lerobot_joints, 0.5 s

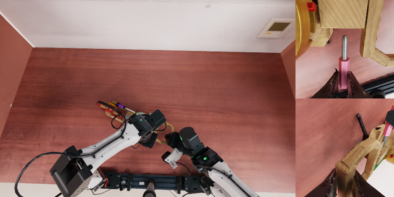R joints 35 54 21 -15 -10 -113, 194 -69 94, 41 53 -74, 30 69 66, 18. L joints -48 91 62 -60 3 -23, 178 37 103, -3 -6 -100, -42 -91 7, 11. Camera 47 17 934, 38 2 -93, 4 -100 -1
{"right_j1.pos": 35.5, "right_j2.pos": 54.1, "right_j3.pos": 20.6, "right_j4.pos": -15.2, "right_j5.pos": -10.2, "right_j6.pos": -112.6, "right_grip.pos": 20, "left_j1.pos": -47.8, "left_j2.pos": 90.8, "left_j3.pos": 62.2, "left_j4.pos": -60.4, "left_j5.pos": 3.2, "left_j6.pos": -23.3, "left_grip.pos": 12}

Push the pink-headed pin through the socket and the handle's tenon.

{"right_j1.pos": 35.5, "right_j2.pos": 54.1, "right_j3.pos": 20.6, "right_j4.pos": -15.2, "right_j5.pos": -10.2, "right_j6.pos": -112.6, "right_grip.pos": 0, "left_j1.pos": -47.4, "left_j2.pos": 92.3, "left_j3.pos": 63.5, "left_j4.pos": -60.1, "left_j5.pos": 2.7, "left_j6.pos": -22.9, "left_grip.pos": 0}
